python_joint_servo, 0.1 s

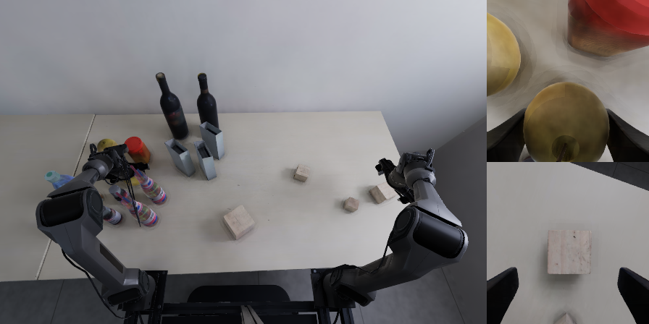R joints -30 103 -70 -17 47 49, 313 -541 120, 12 -32 -94, -93 -36 0, 99. L joints 17 115 -68 0 35 2, 389 420 41, 23 7 -97, 27 -96 0, 71. Camera -3 9 861, 48 -3 -88, -1 -100 2
right.servo_j([-0.526, 1.802, -1.216, -0.303, 0.824, 0.855])
right.gripper.move(0.099)
left.servo_j([0.301, 2.001, -1.185, -0.004, 0.614, 0.033])
left.gripper.move(0.071)

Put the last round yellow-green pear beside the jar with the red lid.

right.gripper.move(0.094)
left.servo_j([0.303, 2.002, -1.183, -0.004, 0.613, 0.035])
left.gripper.move(0.100)
